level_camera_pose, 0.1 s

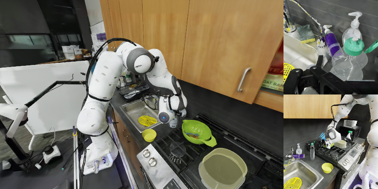R 245 607 812, 40 47 79, 89 0 -45, 88. Camera 763, -2 46 89, 100 5 0
R561652453540547579589500455088

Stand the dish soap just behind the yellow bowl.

R564655456539547579590499456088
